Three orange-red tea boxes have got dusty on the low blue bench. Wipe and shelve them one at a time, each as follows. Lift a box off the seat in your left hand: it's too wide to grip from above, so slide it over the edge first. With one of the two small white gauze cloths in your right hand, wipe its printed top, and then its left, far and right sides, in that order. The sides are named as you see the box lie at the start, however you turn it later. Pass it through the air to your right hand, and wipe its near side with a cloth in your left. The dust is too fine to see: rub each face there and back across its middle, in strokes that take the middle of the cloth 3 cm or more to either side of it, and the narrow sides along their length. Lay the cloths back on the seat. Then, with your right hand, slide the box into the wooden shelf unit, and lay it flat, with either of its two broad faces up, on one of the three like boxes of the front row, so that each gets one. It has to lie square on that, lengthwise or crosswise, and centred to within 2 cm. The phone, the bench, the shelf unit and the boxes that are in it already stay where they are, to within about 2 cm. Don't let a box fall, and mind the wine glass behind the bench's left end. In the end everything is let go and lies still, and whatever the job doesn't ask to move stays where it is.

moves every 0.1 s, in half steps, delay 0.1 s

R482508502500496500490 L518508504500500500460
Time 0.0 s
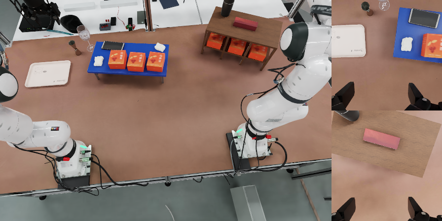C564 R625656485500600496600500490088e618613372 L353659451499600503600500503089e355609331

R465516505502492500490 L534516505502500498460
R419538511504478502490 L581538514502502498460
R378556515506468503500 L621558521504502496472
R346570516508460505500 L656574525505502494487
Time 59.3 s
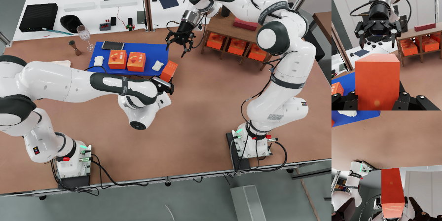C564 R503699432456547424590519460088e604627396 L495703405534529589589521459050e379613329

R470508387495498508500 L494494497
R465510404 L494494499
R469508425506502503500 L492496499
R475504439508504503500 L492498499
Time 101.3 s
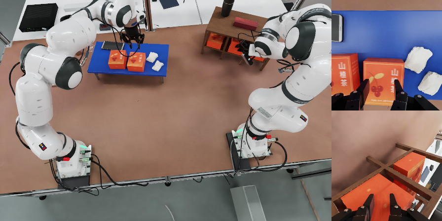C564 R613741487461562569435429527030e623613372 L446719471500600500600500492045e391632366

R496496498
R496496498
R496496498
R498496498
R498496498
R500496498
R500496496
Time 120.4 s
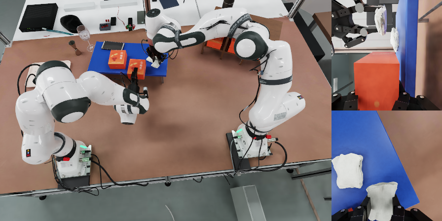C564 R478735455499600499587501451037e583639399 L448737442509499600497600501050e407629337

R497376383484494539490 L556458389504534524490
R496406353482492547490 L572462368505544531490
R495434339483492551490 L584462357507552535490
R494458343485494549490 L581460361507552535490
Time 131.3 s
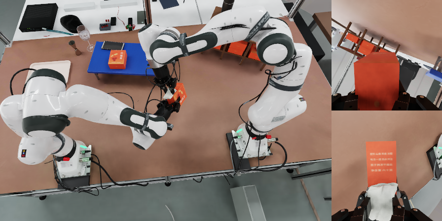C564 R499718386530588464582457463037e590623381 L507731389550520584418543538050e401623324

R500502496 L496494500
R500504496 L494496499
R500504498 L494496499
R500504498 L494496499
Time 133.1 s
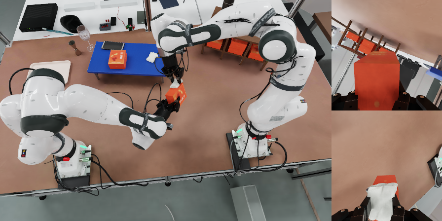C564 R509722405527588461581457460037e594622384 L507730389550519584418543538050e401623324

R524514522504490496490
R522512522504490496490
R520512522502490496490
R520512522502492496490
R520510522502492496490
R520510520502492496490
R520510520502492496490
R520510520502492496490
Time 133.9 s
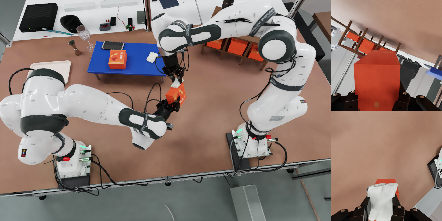C564 R510722406527588461581457460037e594622384 L507730388550519584419543539050e401623324

R517508516502492496490
R515508513502494496490
R513506511500494498490
R513506511500494498490
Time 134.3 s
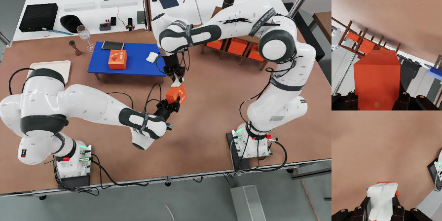C564 R511723407528588462581457460037e594622385 L506730388550519584419543539050e401623324

R511506509500494498490
R511506509500494498490
R509504507
R504502496
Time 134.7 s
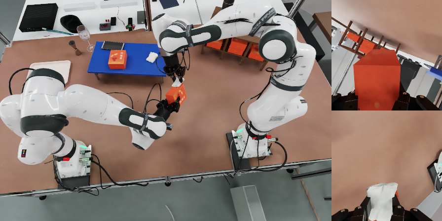C564 R511723408528588463582457461037e594622385 L507730388550519584419543539050e401623324

R497500486498498500490
R484494458496500500490
R470488431494502501490
R453482405494502501490 L500500504
R438476388494504501490 L499500508
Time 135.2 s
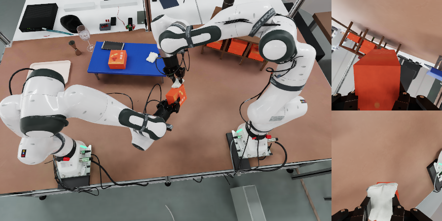C564 R510723405529588463582457462037e594622384 L507731387551519584419543539050e401623323

R433472379494504501490 L499500510
R431470375494504501490 L499498510
R438472388494504501490 L501496512
R445476401494504501490 L501494514
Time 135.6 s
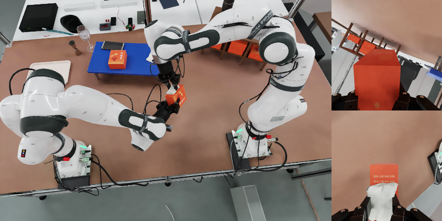C564 R503720392528589463582458462037e592622382 L506731387551520584419542540050e401623323

R461482426492504501490 L503494514
R469488443492506501490 L503492516
R478490458492506501490 L503492516
R481492462492506499490 L503492516
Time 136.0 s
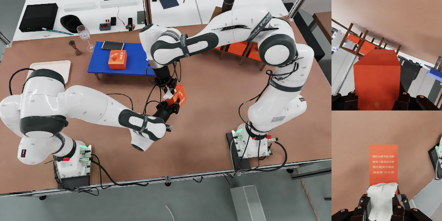C564 R499718386528589464582458462037e590622380 L506732387551520584419542540050e401623323

R481492464492504499490 L503492514
R483492464492504499490 L503494514
R483492464492504499490 L503494514
R483492464492504499490 L503494514
R483492464492504499490 L503494514
R483492464492504499490 L503494514
R481482468492504499490 L503494514
R476472474492504499490 L503494514
R474452481490506499490 L503492512
R473436489488506499490 L505494507
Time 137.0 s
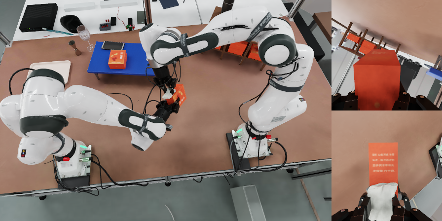C564 R498717386527589464582459461037e590622380 L506731388550519584418543539050e400623323

R490422501474518500490 L509486491499498492490
R505414511462528502490 L511482473497498486490
R531408537445542503490 L513474451496498478490
R554404563437552506490 L514470433495498471490
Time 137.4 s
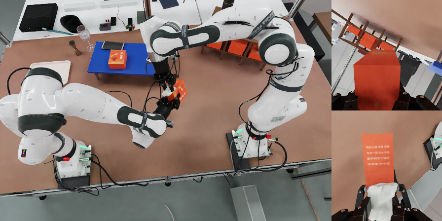C564 R498710386524585453579455458037e592622381 L507724391549514586420547538050e399622324

R575414577431556508490 L513466423495496469490
R589424581431556510490 L512466419493494469490
R597452557431556510490 L510468419493494467490
R600476531433554510490 L511468421493494467490
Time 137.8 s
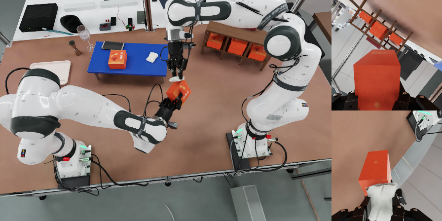C564 R511700399503564423566441454037e602622387 L509714384549505587429560537050e397621322

R596502485435554510490e553476471 L511468425493494467490
R591514450435554510490e541468452 L515470425493494467490
R576516417439554508490 L515472427491496469490
R562512397443554507490 L517474427491496469490
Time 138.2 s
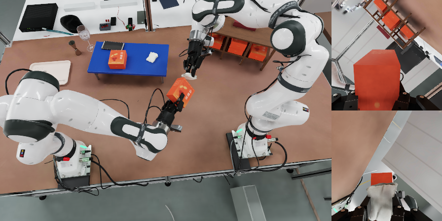C564 R526703399476531408556427461037e612621388 L511703377547496588441572535050e396620319

R541500407455544506490 L512486435492496475490
R525492424468534503490 L509498443492496481490
R508482457484522503490 L506518454493498489490
R496474482494512503490 L505530464492500495490
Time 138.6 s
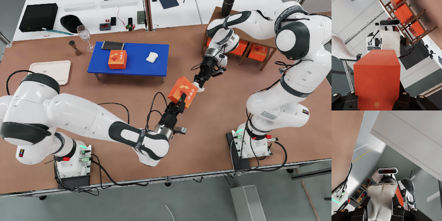C564 R535708386455507411549418469037e615617382 L513695371544489589451580534050e396620317

R490470497500506504490 L505538468492500499490
R487468505503502506490 L503542470492500501490
R486468503501502506490 L505542470494500503490
R484470499501502506490 L505542470494500503490
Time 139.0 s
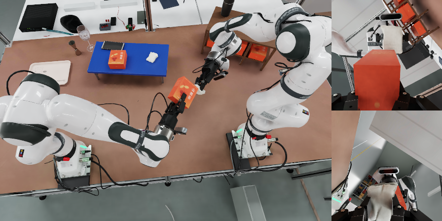C564 R535708383453506412547417469037e614616379 L513694371543489590452582533050e396620317

R485476491 L507538472494502503490
R486482483 L508532479
R482486472 L507522491
R481486468 L506512501
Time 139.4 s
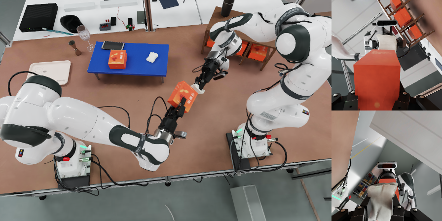C564 R534706383451505413547418469037e614615377 L513698367544492589452582531050e397620316

R477488464 L506504505
R475490464 L504498504
R478490472 L501498506
R480492480 L499498506
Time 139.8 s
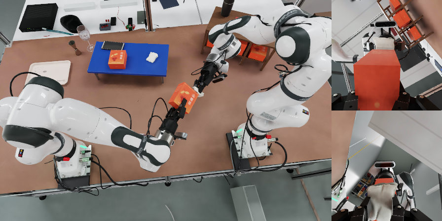C564 R532706378452504413548418470037e612614375 L514699367544492589452582531050e398621315

R483492488 L497500506
R485492493 L497498506
R484490495 L497498506
R484490495 L497498506
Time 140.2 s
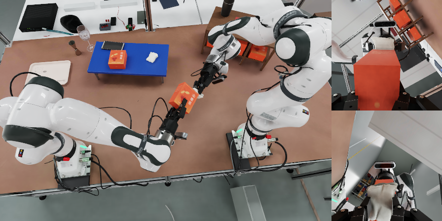C564 R532706377452504413548418469037e611614373 L514699367544492589452582531050e398621316

R484490495 L498498504
R486492495 L498498504
R487492493 L498498504
R489492493 L498498504
R489494493 L498498504
